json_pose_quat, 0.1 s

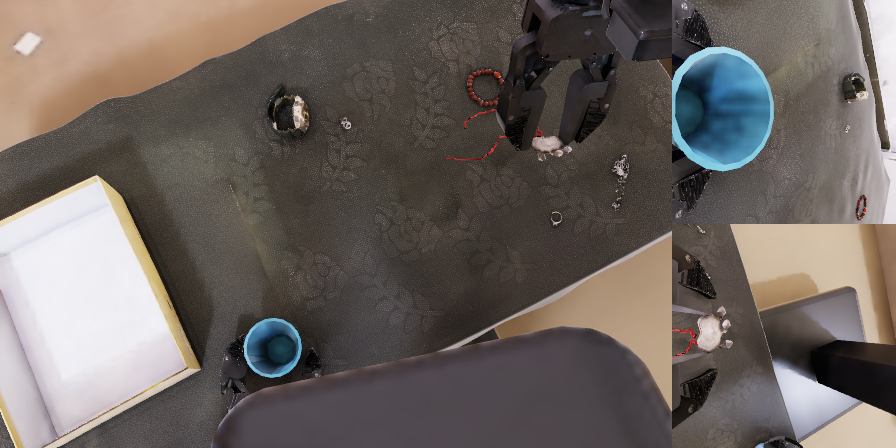R 272 -298 326, -49 18 -85, 30 95 3, 35. L 223 74 29, 68 -48 -56, -58 -81 0, 64. Camera 158 11 928, 21 -10 -97, -44 -90 0
{"right": {"position": [0.272, -0.298, 0.326], "rotation": [0.264, -0.140, -0.953, -0.055], "gripper": 0.035}, "left": {"position": [0.223, 0.074, 0.029], "rotation": [0.142, 0.839, -0.272, 0.448], "gripper": 0.064}}

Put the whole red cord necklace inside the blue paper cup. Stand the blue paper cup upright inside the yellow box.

{"right": {"position": [0.255, -0.238, 0.332], "rotation": [0.304, -0.166, -0.935, -0.078], "gripper": 0.020}, "left": {"gripper": 0.052}}
